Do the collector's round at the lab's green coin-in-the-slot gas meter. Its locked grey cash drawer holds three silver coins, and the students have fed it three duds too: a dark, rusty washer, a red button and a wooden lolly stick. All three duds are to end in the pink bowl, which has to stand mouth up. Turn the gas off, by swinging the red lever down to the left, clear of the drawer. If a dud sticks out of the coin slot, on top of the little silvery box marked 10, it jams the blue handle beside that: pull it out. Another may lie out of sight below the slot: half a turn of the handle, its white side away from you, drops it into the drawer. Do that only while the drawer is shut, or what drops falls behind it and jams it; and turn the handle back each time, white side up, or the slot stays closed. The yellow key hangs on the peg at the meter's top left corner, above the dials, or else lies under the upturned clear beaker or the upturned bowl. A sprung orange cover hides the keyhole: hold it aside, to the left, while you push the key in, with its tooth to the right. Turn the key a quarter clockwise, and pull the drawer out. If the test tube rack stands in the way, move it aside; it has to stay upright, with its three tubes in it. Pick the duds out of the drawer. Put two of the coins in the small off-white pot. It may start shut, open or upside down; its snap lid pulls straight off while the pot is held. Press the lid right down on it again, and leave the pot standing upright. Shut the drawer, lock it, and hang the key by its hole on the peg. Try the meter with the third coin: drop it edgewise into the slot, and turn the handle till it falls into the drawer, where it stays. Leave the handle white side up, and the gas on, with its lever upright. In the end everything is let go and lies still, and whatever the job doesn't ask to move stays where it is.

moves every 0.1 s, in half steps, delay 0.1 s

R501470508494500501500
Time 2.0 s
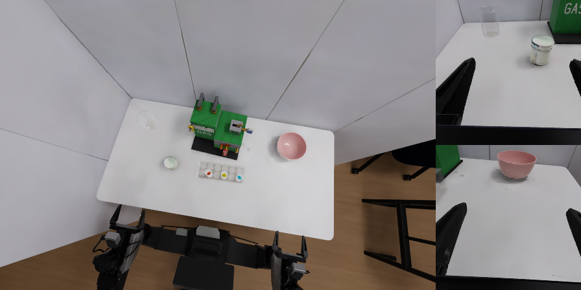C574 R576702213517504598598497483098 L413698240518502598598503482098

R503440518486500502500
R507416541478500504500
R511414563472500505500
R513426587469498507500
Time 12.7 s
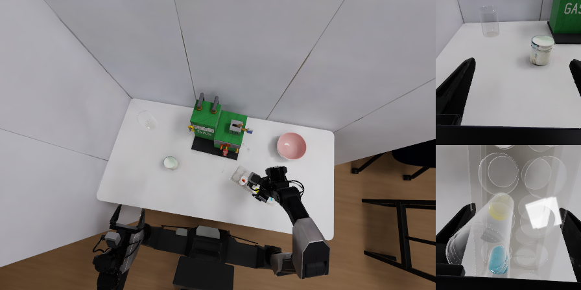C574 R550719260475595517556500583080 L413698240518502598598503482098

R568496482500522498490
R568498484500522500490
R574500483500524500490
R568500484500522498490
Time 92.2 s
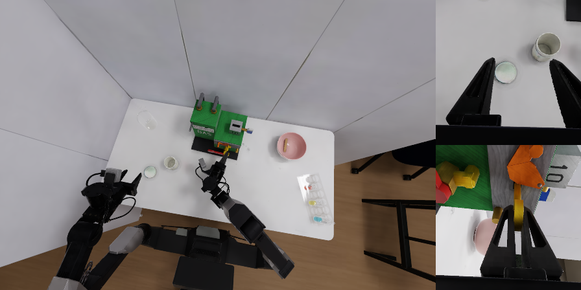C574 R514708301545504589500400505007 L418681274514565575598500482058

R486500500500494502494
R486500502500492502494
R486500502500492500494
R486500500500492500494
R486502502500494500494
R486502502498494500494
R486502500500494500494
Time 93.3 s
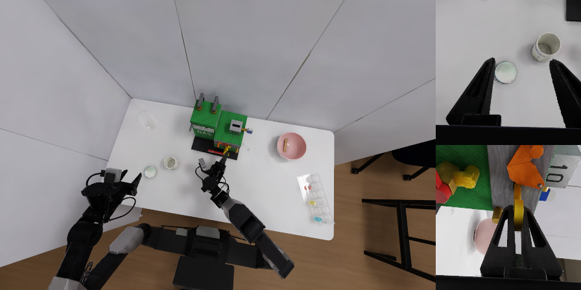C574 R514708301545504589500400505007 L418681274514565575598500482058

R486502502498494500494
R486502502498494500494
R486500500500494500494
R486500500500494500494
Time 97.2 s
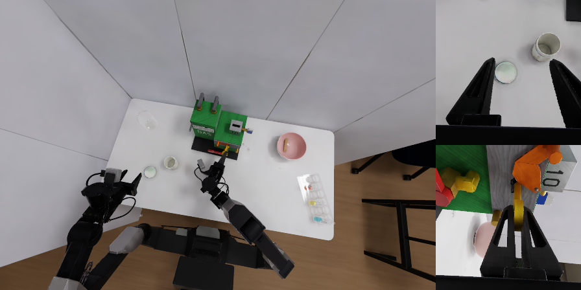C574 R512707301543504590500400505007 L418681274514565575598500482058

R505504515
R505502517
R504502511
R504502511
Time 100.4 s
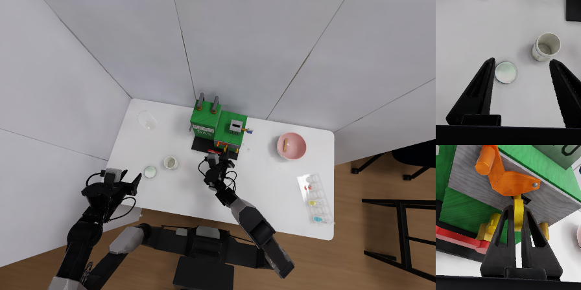C574 R513709306527521594588456484007 L418681274514565575598500482058

R500500498511500539494
R500500498509500539494
R500500498509500539494
R500500498509500539494
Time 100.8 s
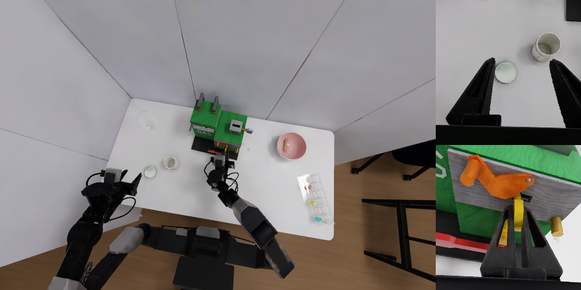C574 R513709306521521595597484482007 L418681274514565575598500482058

R498500498509502539494
R500500498506502523494
R500500498503500506494
hold
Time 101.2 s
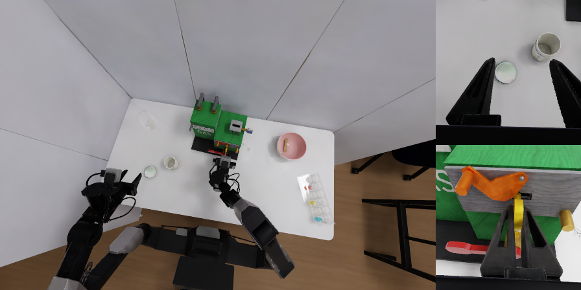C574 R512709306517520596598505481007 L418681274514565575598500482058

hold
hold
R499500494
R498500488
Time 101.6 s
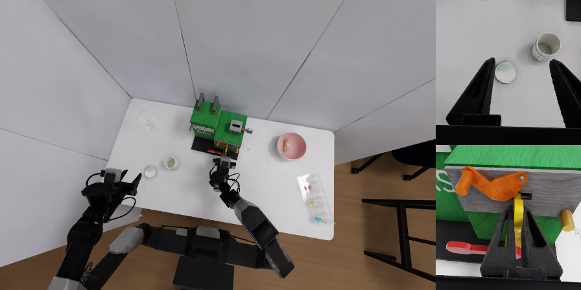C574 R512710306517520597598505482007 L418681274514565575598500482058

R498500488
R497500484
R497500484
R498500486
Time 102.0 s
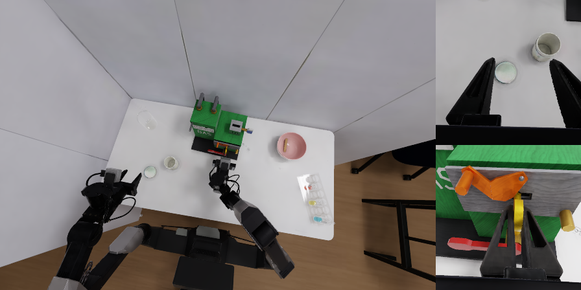C574 R512710304517520597598505482007 L418681274514565575598500482058

R501500492
R501500494
R501500496
hold
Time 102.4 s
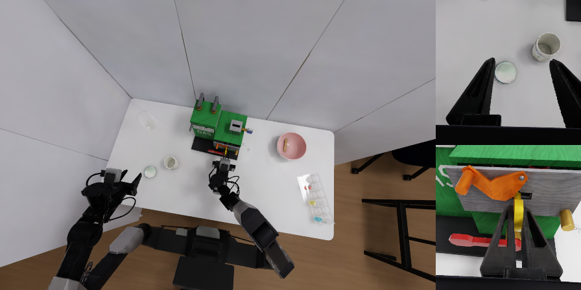C574 R512710303517520597598505482007 L418681274514565575598500482058

hold
R496500474
R490500453
R485500438
R485498436
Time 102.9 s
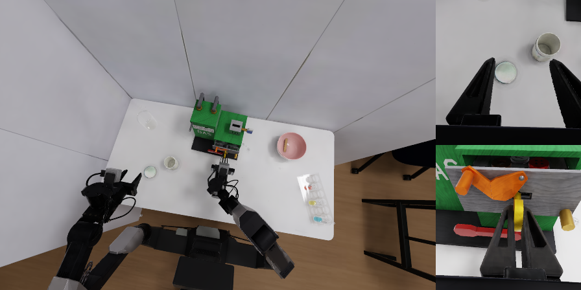C574 R510710298517520597598506481007 L418681274514565575598500482058

R485498436
R485498436
R491498459
R492498463
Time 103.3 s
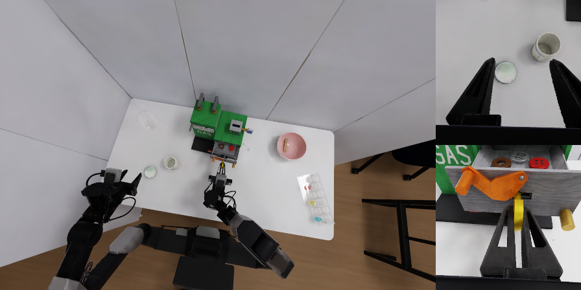C574 R507710286517520597598505482007 L418681274514565575598500482058

R492500465
R493498461
R496498474
R496498478
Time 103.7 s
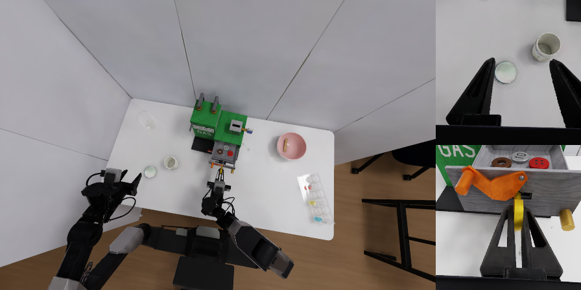C574 R506710280517520597598505482007 L418681274514565575598500482058

R497500480
R499498480
R499498482
R499498482
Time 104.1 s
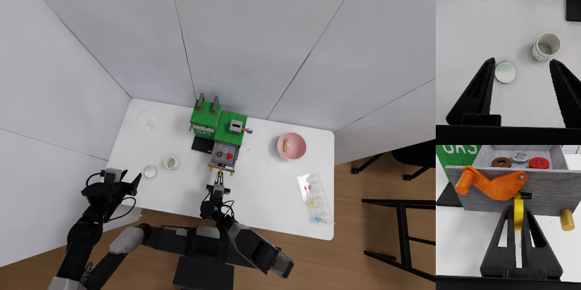C574 R505710277517520597598505482007 L418681274514565575598500482058

R499498482
R499498484
R500498490500502500523
R501498496500502500523
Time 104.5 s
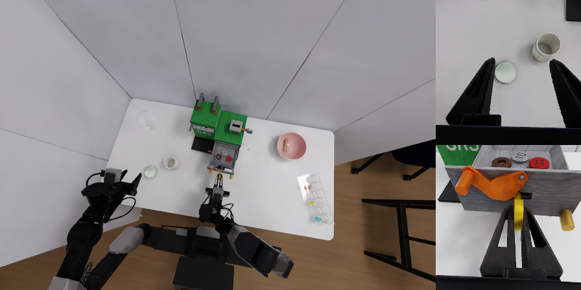C574 R504709274517520597598505482010 L418681274514565575598500482058

R500500498500500498518
R500504498
R500504500
R500506500
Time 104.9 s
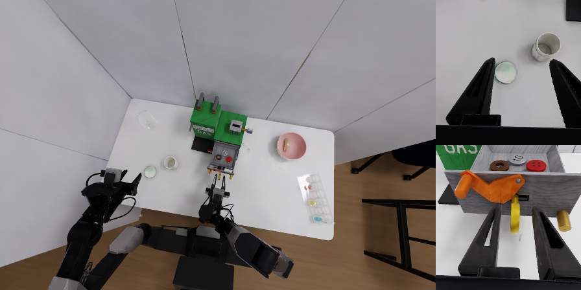C574 R505709273518519596598506481030 L418681274514565575598500482058

R500504500
R500504500
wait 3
R499488494
R496474487
R493454483
R489436482501498504500
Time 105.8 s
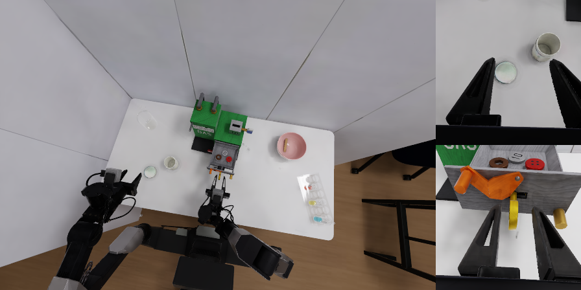C574 R505708272518521596598503481030 L418681274514565575598500482058

R480426514491492495500
R473418545482484489500
R477438569478482488500
R487466575475484486500
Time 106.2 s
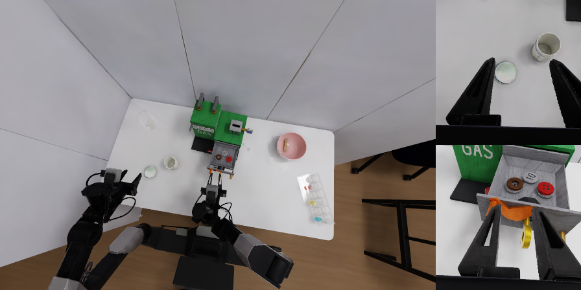C574 R499697275511529595599494491030 L418681274514565575598500482058

R496492574471484487505
R502504571469484485505
R513504565469484487500
R520502557468484489500
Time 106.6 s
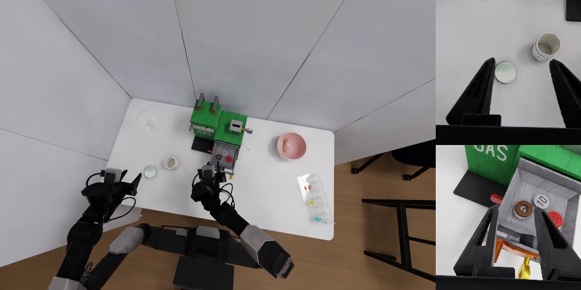C574 R497694287501548588598484507034 L418681274514565575598500482058

R530502546466484492500
R537502538466486494500
R545500527467486498505
R550500518465484500505
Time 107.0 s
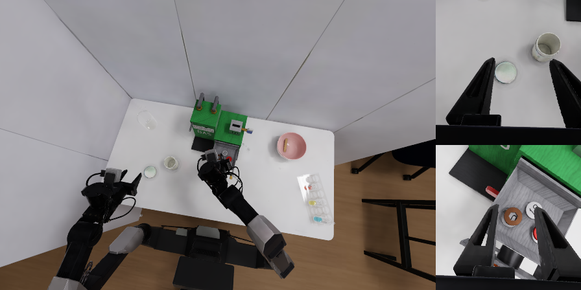C574 R501694294493567574595482526035 L418681274514565575598500482058

R554502505466486502505
R551502499470490505500
R540506497478494504500
R530514499486496502500
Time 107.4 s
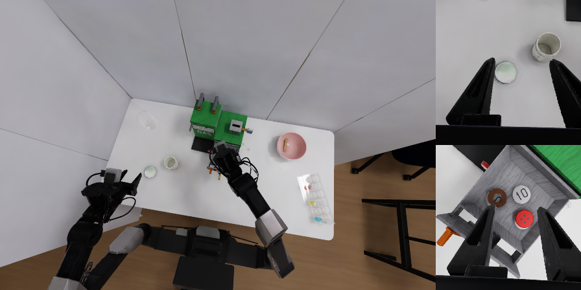C574 R510694293484581556592491539041 L418681274514565575598500482058

R520518497490496504500
R517518493490498504500
R515506495494498503500
R513502496496498503500
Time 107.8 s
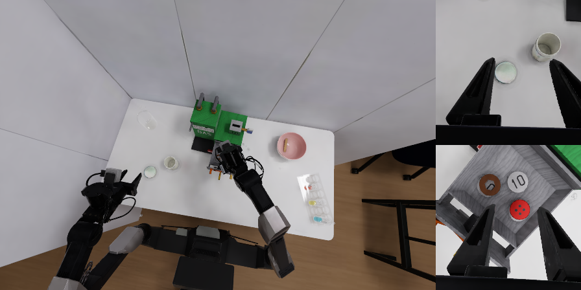C574 R513698292481585548591496542041 L418681274514565575598500482058

R511506496496498503500
R511506496494498503500
R510504496
R508500499
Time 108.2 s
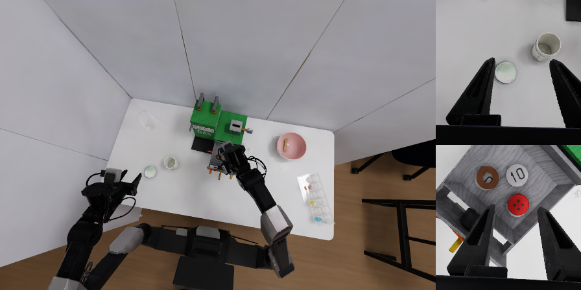C574 R515700291479587545590498544041 L418681274514565575598500482058

R504498499
R500494502
R500496502
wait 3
R499512506
R497522509
